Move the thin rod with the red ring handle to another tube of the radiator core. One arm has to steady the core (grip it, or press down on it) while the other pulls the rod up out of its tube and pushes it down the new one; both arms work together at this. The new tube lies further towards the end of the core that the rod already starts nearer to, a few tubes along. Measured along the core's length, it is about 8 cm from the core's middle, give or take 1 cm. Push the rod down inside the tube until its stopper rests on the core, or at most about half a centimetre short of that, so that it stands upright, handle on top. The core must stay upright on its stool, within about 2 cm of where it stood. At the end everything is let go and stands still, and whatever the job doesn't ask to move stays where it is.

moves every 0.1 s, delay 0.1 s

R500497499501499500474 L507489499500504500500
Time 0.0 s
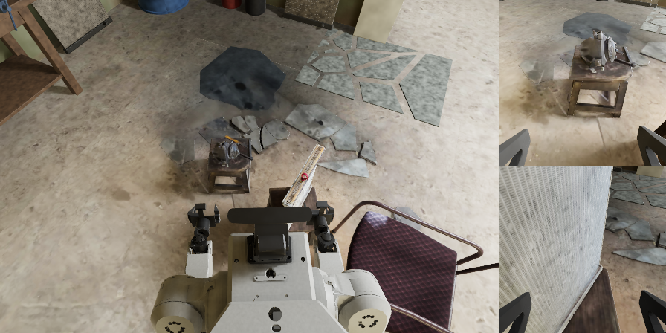C557 R570794386499535594600500501089e567784227 L446796387498536593600499503090e455785227

R500493499501497501474 L515476497500508501500
R501492498501496501485 L521468496500510501500
R501490498501496501500 L523465496500511501500
R500490498501496501500 L524469496500511501500
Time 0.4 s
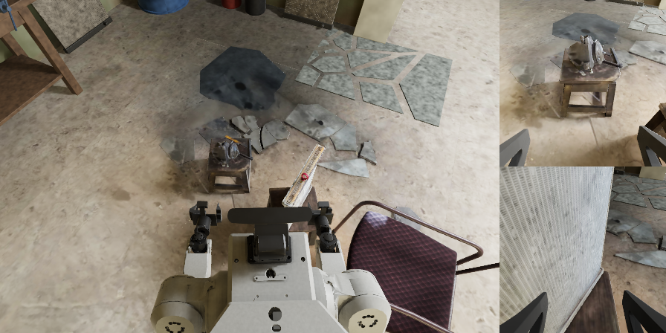C557 R571791386496533594600501504062e568783226 L452788386509537593600498491090e450785228

R499490498501496501500 L525470497500511502500
R500491498501495501500 L527471496500511502500
R500491498501495501500 L528472495500511501500
R501491497501496501500 L529474495500511501500
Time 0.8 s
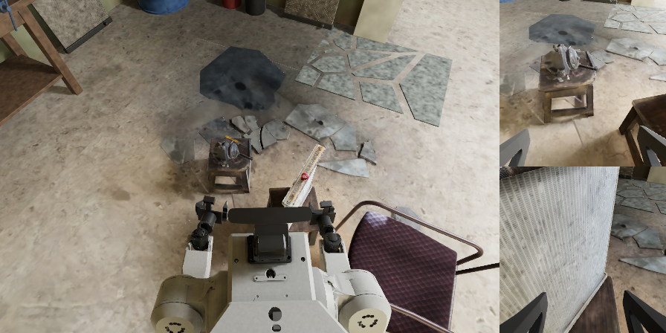C557 R571787385490531595600502510062e572783226 L463777385522537590597499477090e444786231

R499490497501496501500 L531477495500511501500
R499491498501496501500 L532477495500511501500
R500491498501495501500 L532479495500510501500
R500491498501495501500 L533481495500510501500
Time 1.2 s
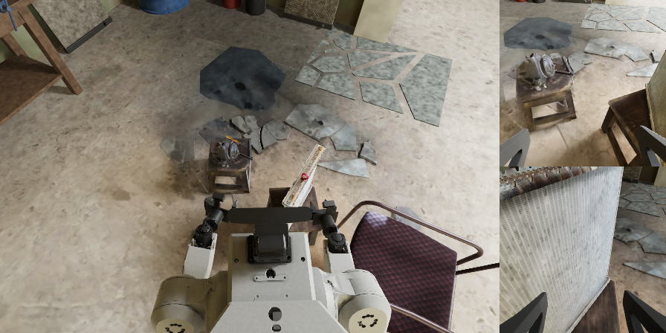C557 R571784385485529594599504514062e575782225 L475769383534539586593499463090e439787237

R500490498501496501500 L534483494500511501500e483503519
R499490498501496501500 L533485494501511502500e482503521
R499490497501496501500 L534486494501511502500
R500490497502496501500 L534488494500510501500
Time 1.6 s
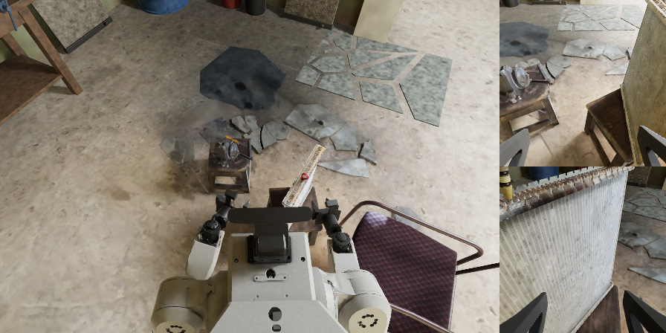C557 R572780384480527594598505519062e578782225 L489764381546539579587500450090e435789245

R500491498502495501500 L535489494500510501500
R499491498501495501500 L535490495500510501500
R500491498501496501500 L534491495500510501500
R499489498501496501500 L534493495501510501500e492503528
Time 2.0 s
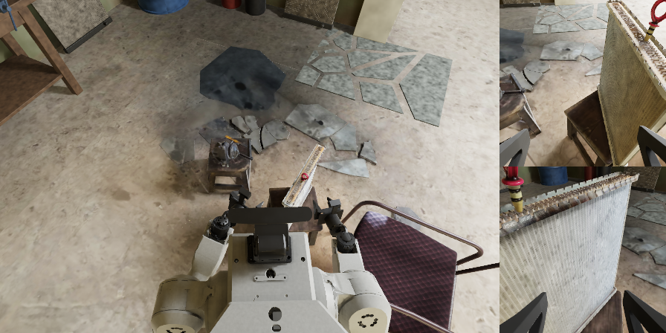C557 R573776383475524594597505524062e582781225 L504760379557539572579499438090e433791254

R499491497501495501500 L535496495500511502500e492502529
R499490498501495501500 L534497494500511502500
R500491498501496501500 L532496496500509501500
R499492498501496501500 L529497496500508501500
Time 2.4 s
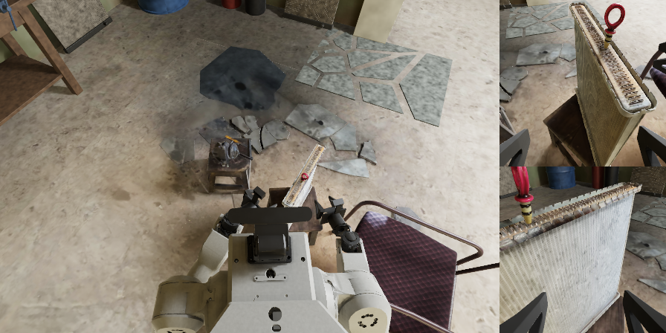C557 R573772382470522593595506529062e585780225 L518759377566540563569500428090e431791264

R499493498501497501500 L526500496500508501500
R499494498500497500500 L519499498501506502500
R498495499 L511500500501503502500
R498496499500498501500 L511500497500504501500e488497517
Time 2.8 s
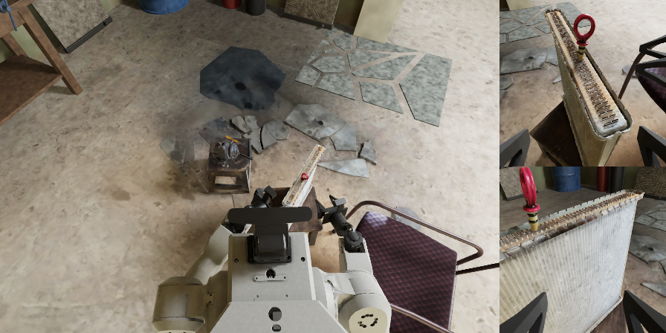C557 R573770382468521592595506532062e586780225 L527758377571541557563500422089e430791273

R499497499 L510500496500504501500e491497514
R498498499501498501500 L507501498
R498498499 L506500498500502501500
R498498499 L507501497
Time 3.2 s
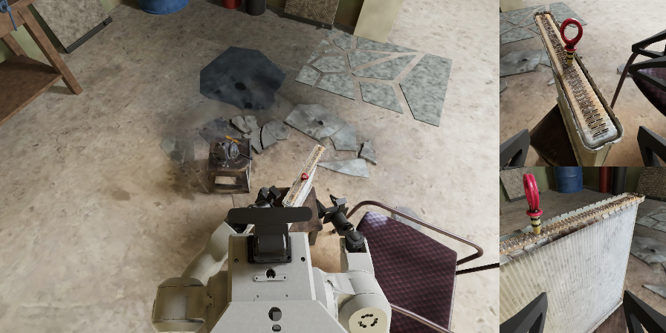C557 R573769382466520592594506533062e587780225 L531758376573541555560500420089e427790278

R499498499 L507501497500503501500e496498509
R499498500500498500500 L505500500
R498499500 L504501499
L503500497
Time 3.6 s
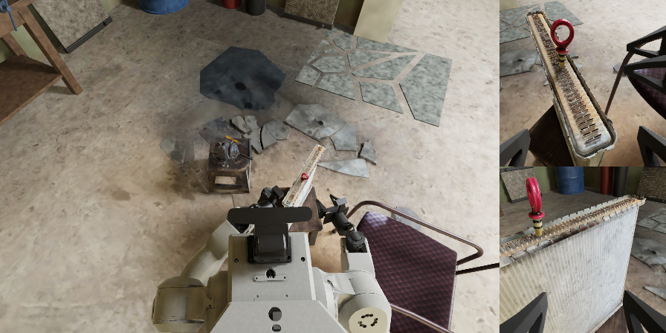C557 R573768382465520592594506534062e587780225 L533759376574542553558500418089e426790280

L500500498
R498499499 L500500498
L500500498
L501500497
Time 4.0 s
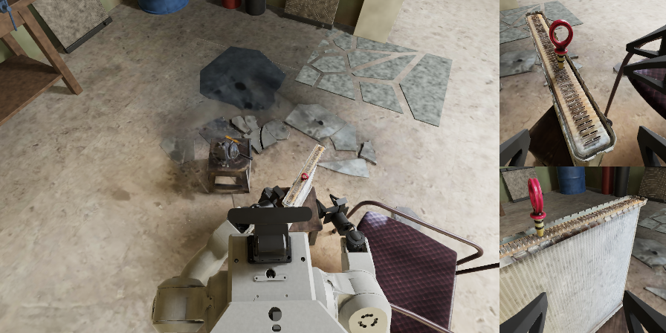C557 R573768382465520592594506535062e588780225 L534759376574542553558500418089e426790281

L501500497
L500500498
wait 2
R499500501e501500501
R497499502501499501500e504500502
R494497503502497502500e508500503
R491496504503495502500e512499505
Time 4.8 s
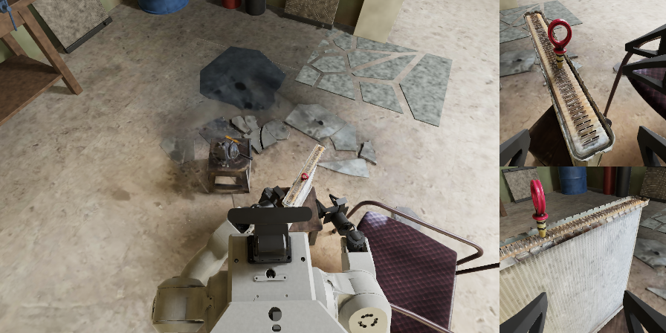C557 R572767382463518591593507536062e590779226 L534759376574542553558500418089e426790281

R490496505504494502500e516498507
R487493506506493502500e520498508
R486492507506493503500e523497510
R485492506506492504500e526496511
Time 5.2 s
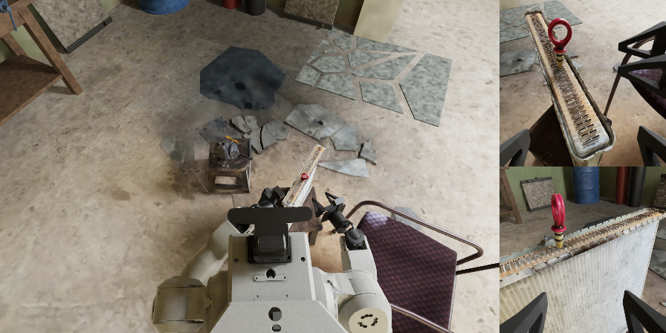C557 R567765383454510588589509545062e597778228 L534759376574542553558500418089e426790281

R486492506507492504500e528495513
R486492505507491504500e530493514
R487493505507491504500e531492515
R489492504507491504500e532491516
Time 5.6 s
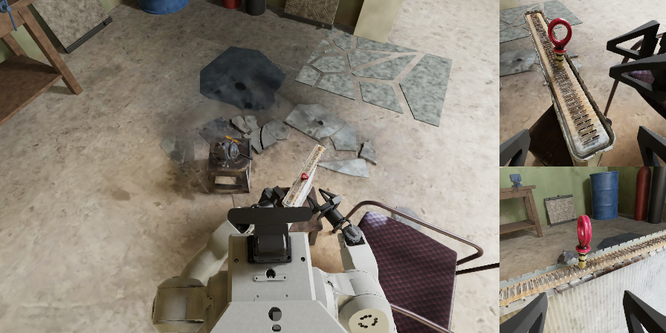C557 R560761385443498582582510557062e607776233 L534759376574542553558500418089e426790281

R490493504507492504500e533489517
R492494503506492505500e533488517
R495495503506492505500e533486518
R498495503506493504500e532485518
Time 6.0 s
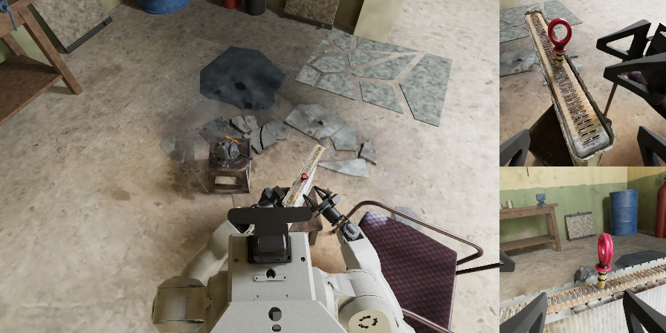C557 R557758385435486575574511567062e619771239 L534759375574542553558500418089e426790281

R500496503505494504500e531484518
R502496502505495504500e529483517
R504497503504496504500e528483516
R505498503504497503500e526483516
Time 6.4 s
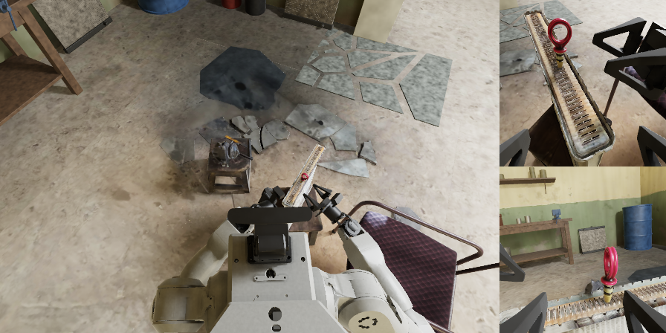C557 R557756386431476568568512572062e630766246 L534759375574542553558500418089e426790281

R507498503504497503500e524483515
R508498503503497502500e521484514
R509499503503498502500e519485513
R508498503503499502500e517486511
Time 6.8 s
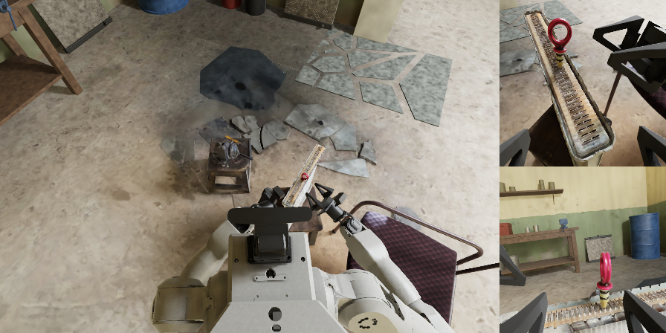C557 R559755386430470565565511575062e638760251 L534759375574542553558500418089e426790281

R507500503e514488510
R507499503502500501500e511490508
R506499502e508493506
R503501501e504496504
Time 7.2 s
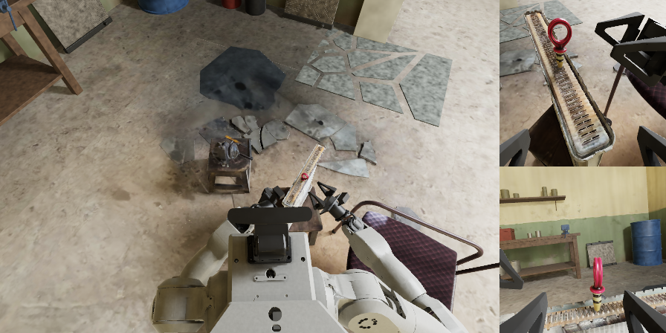C557 R562755387430467564564511576062e643756254 L534759375574542553558500418089e426790281

Re502499502
hold
hold
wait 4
R495498510500500500475 L504506500500501500500
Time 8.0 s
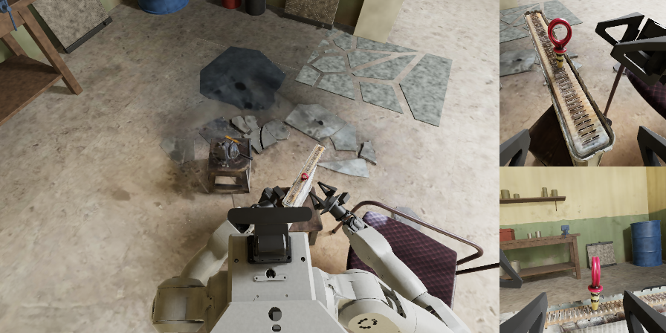C557 R562755387430467563564511576062e643756256 L534759375574542553558500418089e426790281

R490497519500500500475 L508512500
R487493523501500500486 L507515500
R489490520 L503515501e491497502
R490493516 L502511501e488496504
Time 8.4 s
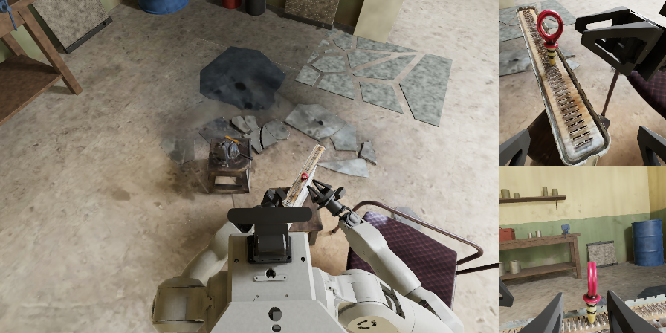C557 R557754394430467563564511577036e641759260 L536763375574541552557500418089e425790281

R494496509 L500508500
R495497506 L499504503
R494498506 L499503503
R493498506 L500504501
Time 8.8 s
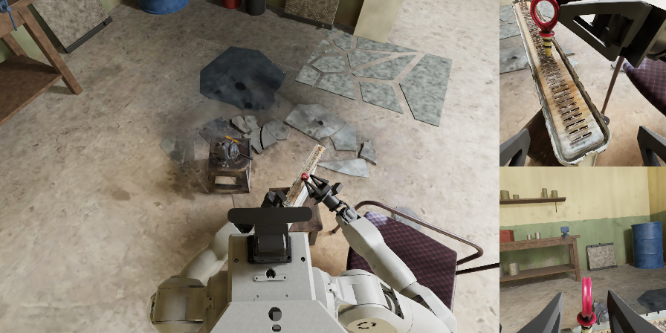C557 R555753397430467563564511576037e639762264 L537766375575542551557500418089e422789281

R494496506 L500506501e490496505
R495497506 L500506501e488495507
R495498506 L500506501
R495499505 L498502504
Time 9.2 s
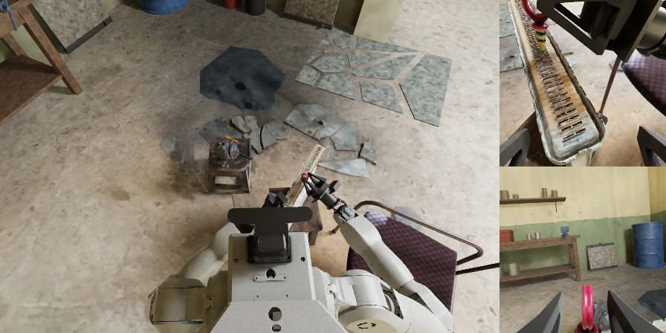C557 R553752399430466563564510577037e638763266 L537769374575543551556500417089e420788282

R497499503 L499501502
R499500501 Le496498503
R499501501 Le496498503
hold
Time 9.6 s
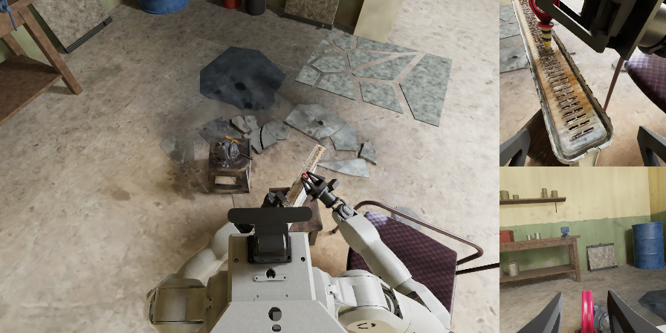C557 R552751399430466563564510577037e637764267 L536769375574542552557500418089e419788282

L500499502
hold
hold
hold
hold
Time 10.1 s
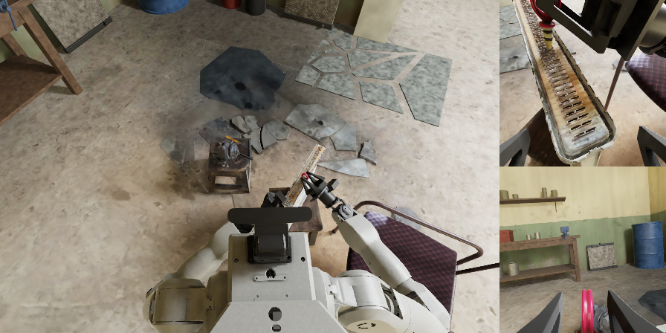C557 R552752400430466563564510576037e637764267 L536769375574542552557500418089e418787283

hold
R501500500500501500494 L500499500500501500494
R502500501500501500494 L500499500500501500494
R501500500500500500488 L500500500500500500488
R500499500500500500488 L500501500500500500488
R500500500500500500488 L500501499500500500488e496498503
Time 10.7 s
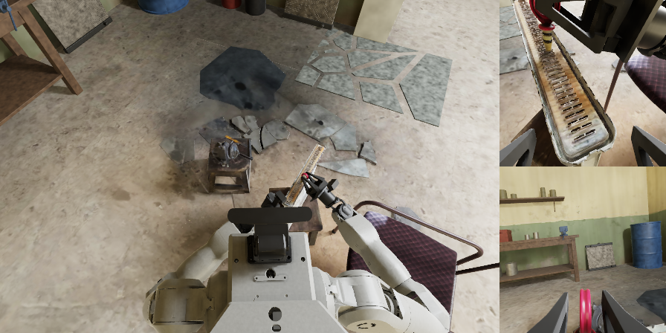C557 R552752400430467564564510576021e637764267 L537768375575542551556500417072e418787284

R500500499500500500489 L500501500500500500488e496498503
R500500499500500500490 L499501500500500500488
R500500499500500500493 L499500500500500500488
R500499500500500500495 L499500499500500500488
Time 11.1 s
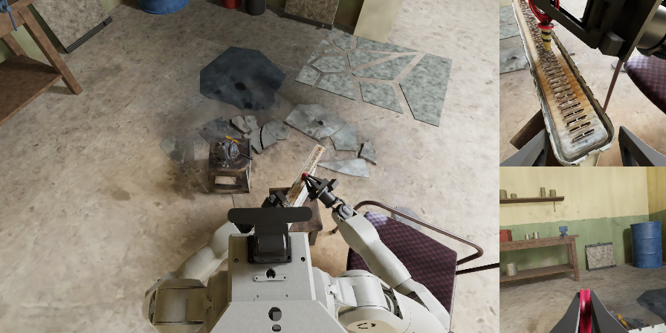C557 R552752400430467564564510576007e637764267 L537769375575542551557500418057e418787284

R500499500500500500495 L500500499500500500488
R500499500500500500495 L500501499500500500494
R501495501 L499501500500500500494
R501490501 L499500500500500500494
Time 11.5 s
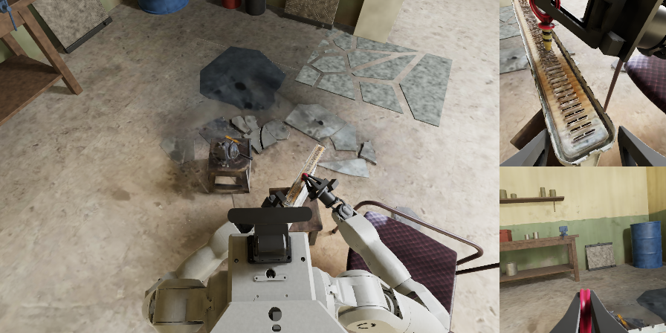C557 R552752400430467564564511576007e637764267 L537769375575542551557500418057e418787284

R501479501 L500500499500500500504
R500471500
R501459500
R500452500
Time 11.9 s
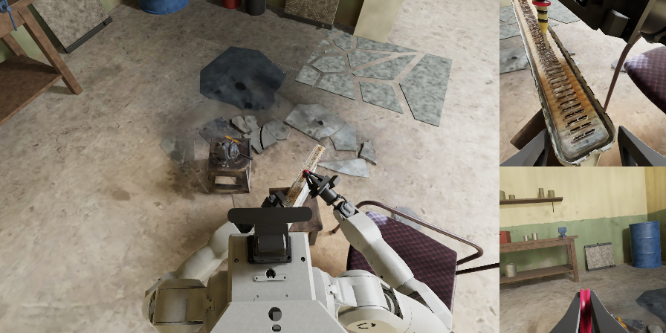C557 R553742401431468565565512575007e640762269 L537769375575542551557500418057e417787284

R499448499
R499447499
R499448500
R499449500
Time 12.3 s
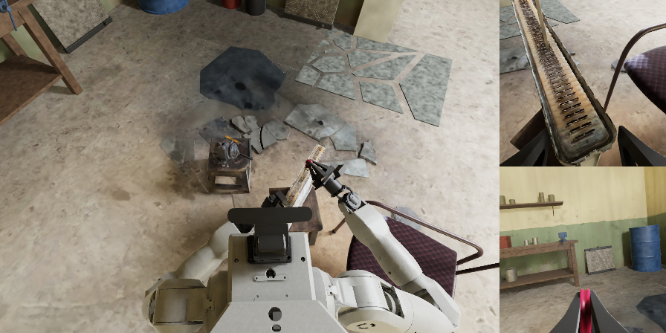C557 R553723401431467565565512575007e644757273 L537769375575542551557500418057e417787284

R499448499
R499448499
R499448499
R499449499
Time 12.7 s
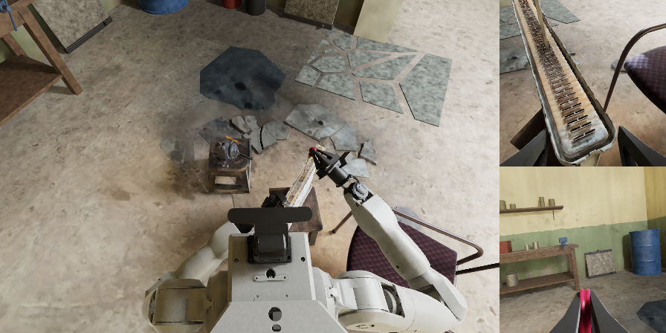C557 R553704402431467565565512575007e647752279 L537769375575542551557500418057e417787284

R499451499
R498454499
R499462499
R499468499
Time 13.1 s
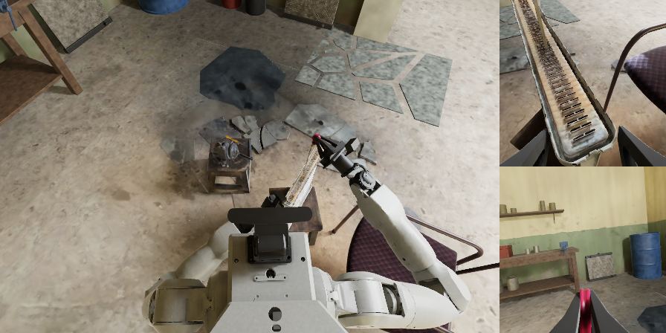C557 R553687402431467564565511575007e650749286 L537769375575542551557500418057e417787284

R496477494500499501494
R493484490
R491490486498499502494
R491496487496500502494
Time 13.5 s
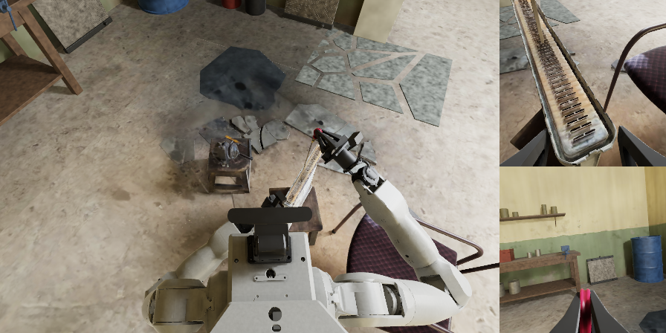C557 R551680399431467564564513575007e650747288 L537769375575542551557500418057e417787284

R493499488497499502494
R494500491498499502494
R496501493
R496502494498500502494
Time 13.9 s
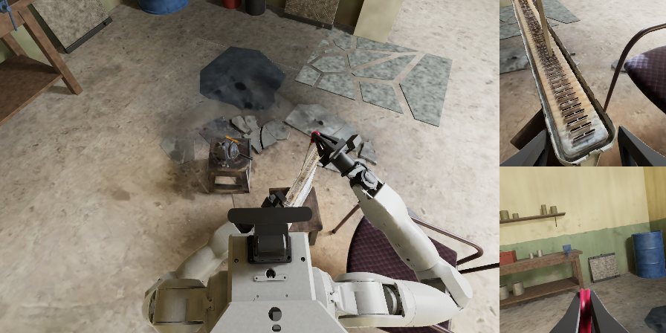C557 R549680396432468566564517575007e650747287 L537769375575542551557500418057e417787284

R497504495499499500494
R499506498502499499494
R500505499
R500503500
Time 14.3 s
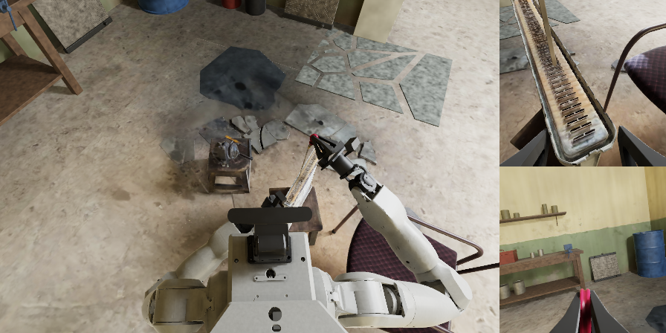C557 R549681395431467565564516575007e650748286 L537769375575542551557500418057e417787284

hold
hold
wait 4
R500503500
R500506500501500499494
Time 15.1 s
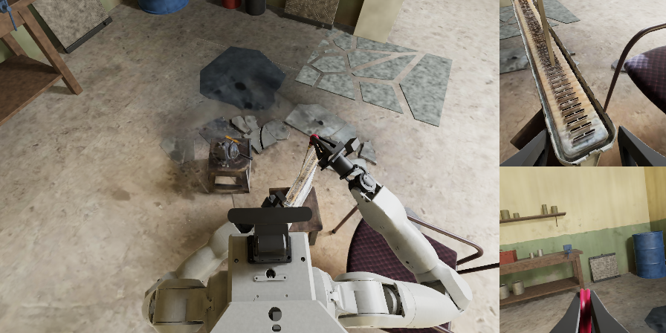C557 R549681395431467565564515575007e650748286 L537769375575542551557500418057e417787284

R500508500
R501508501501500499494
R501506500502500499494
R501505501502501499494
